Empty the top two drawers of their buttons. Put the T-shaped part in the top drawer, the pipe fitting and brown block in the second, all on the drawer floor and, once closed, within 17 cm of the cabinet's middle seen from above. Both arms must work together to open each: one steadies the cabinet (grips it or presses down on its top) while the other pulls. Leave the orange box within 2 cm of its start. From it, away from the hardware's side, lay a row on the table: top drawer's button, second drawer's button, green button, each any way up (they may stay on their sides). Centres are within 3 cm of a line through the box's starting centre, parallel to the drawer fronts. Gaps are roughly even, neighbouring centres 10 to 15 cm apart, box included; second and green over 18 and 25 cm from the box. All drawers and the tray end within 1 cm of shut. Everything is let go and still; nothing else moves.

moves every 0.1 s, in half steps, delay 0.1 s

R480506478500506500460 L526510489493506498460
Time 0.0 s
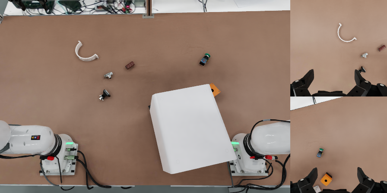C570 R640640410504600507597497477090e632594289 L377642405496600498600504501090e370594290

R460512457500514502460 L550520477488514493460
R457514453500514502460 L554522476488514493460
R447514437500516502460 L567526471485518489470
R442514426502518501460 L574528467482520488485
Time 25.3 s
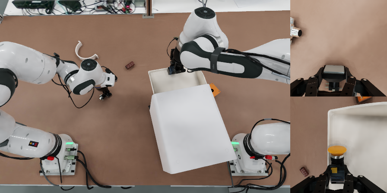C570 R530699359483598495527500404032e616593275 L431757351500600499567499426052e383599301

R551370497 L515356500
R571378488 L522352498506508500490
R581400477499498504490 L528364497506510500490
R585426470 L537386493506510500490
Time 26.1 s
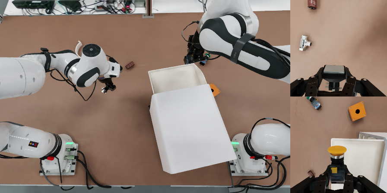C570 R549679361486599497524500403032e618593260 L442729351499600500566501425052e380593279

R566472467498496507490 L549436490499508496490
R566480469498496509490 L551430489499506496490
R569488470498496509490 L553426489500506498490
R577496472498496509490 L561420487
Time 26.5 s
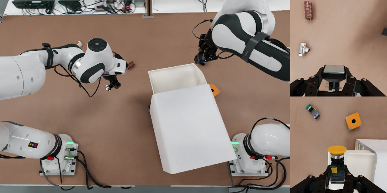C570 R562677361487599496524500403032e619593254 L450721351499600500563501422052e380593278

R561496474498496509490 L550432487
R557510479500498508490 L552432487499502496490
R554524484500498508490 L553430489500504498490
R560538491500498508490 L559424489
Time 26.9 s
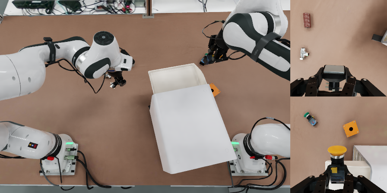C570 R573679360487599496523499403032e620594250 L459712351499600500561501421052e381593277

R548532496502498508490 L551436489
R549540498502498508490 L554436492500504498490
R549546498504498507490 L556436494
R553554497504498507490 L563432496498506499490
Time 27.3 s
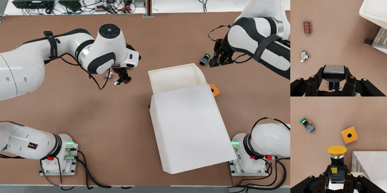C570 R581687360487599495522498403032e621594250 L467701350499600501560501420052e381593276

R542544495504498507490 L555446498
R544546493502498508490 L558446500498510499490
R546548492502498510490 L563444503498514500490
R552554493502498510490 L569438503498516500490
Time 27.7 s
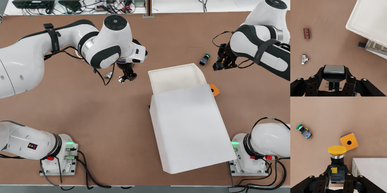C570 R589696360487599495522498402032e621594250 L474692349500600501558501418052e382593278

R540544494502500510490 L560448501498514500490
R540548494502500510490 L566450502498516499490
R539552492502500510490 L571450502498516499490
R546560492502498510490 L582446504498518499490
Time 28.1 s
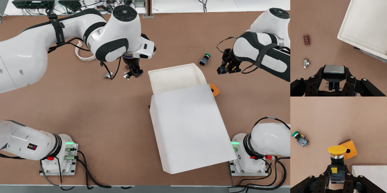C570 R598704359487599496521498402032e621593251 L482683350499600501552501415052e385594282

R535548493501498510490 L569456503498516499490
R539550492501500510490 L581470502496518499490
R542552493501500510490 L589484502496520499490
R547560492502500510490 L603488500496522499490
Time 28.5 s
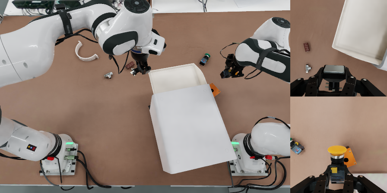C570 R606714357487599496521498402032e622593254 L493676350499600502544502410052e389597290

R538550494502500510490 L588494498496518499490
R539552492502500510490 L593502499496518499490
R542554493502502510490 L595510498496520499490
R547560492502502508490 L603514498495522497490
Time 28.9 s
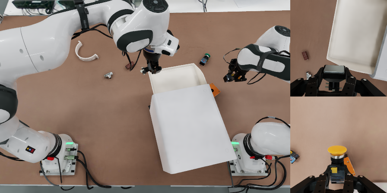C570 R613723356487599496520499402032e623592258 L505677351499600502536503407052e397602299

R540550494500502508490 L588512496495518497490
R535556493500500508490 L586520497493520498490
R534564495502500508490 L584526499495522497490
R538574494502502508490 L591532499495524497490
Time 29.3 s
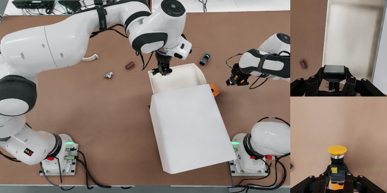C570 R620732354487599496520498402032e624592264 L517681350499600502528502404052e406610306

R530562494502502508490 L576526499495522497490
R515564496500502508490 L554538501495518497490
R502560501502500508490 L534546506495514497490
R494558501502500508490 L520548507497510497490
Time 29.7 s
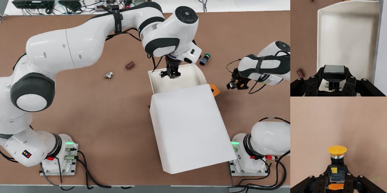C570 R624742353486599496519498402032e627592274 L525689349498600500524501403052e413617309

R492554502502500508490 L517540508499510496490
R490544501501500506490 L516532504501510496490
R488536501 L511526501501510496490
R486526503 L508520500501510496490
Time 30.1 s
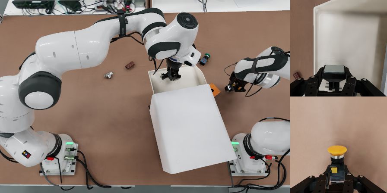C570 R624750352485599495519498402032e628593283 L526696350498600499523500403052e415619311

R485520506503500505490 L506516500501510496490
R485516508503498505490 L506514500501508496490
R487516507503498505490 L506514500501508496490
R487516507501500506490 L506516500501508496490
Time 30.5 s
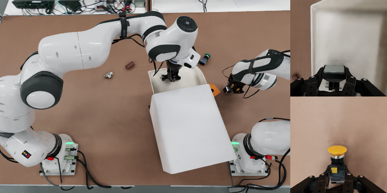C570 R624753352485599496519498402032e629594287 L526699350497600499523500403052e415620312

R487516507501500506490 L506516499501508496490
R486510510501500506490 L506510499501508496490
R486504510503500505490 L506502499501508496490
R488500509503500505490 L506498500500508494490
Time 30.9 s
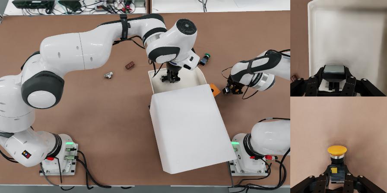C570 R623755352485599495519498402032e629594289 L527701350497600499523500403052e415620312

R488500509503500505490 L506496500502508493490
R489500507503498505490 L504496501501508496490
R489500507 L502496500501508496490
R489500507 L502496500501508496490
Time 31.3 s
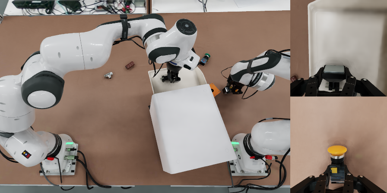C570 R623755352485599496519498402032e629594290 L527701350498600499522500403052e415620312

R489500507 L502496500501508496490
R489500507 L502496500501508496490
R491500504 L502496500501508496490
R495500503 L502496500501508496490
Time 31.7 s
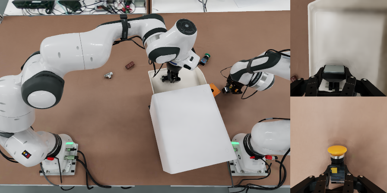C570 R622755352484599496520500402032e629594290 L527701350498600499522500403052e415620312

L500496500501508496490
L498498499
L494498500
L492498500
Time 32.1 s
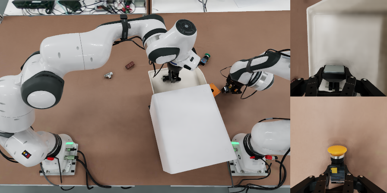C570 R622755353483599497520500402032e629594290 L528701350500600500520500402052e415620312

L492498500
L492498500
L492498500
L492498500
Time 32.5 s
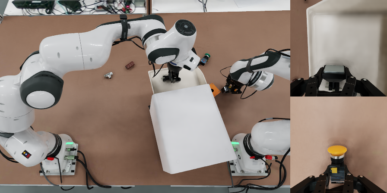C570 R622755353483599497520500402032e629594290 L528701350500600500519500402052e415620312

L493498498
L497498497
L501498496
L503498495
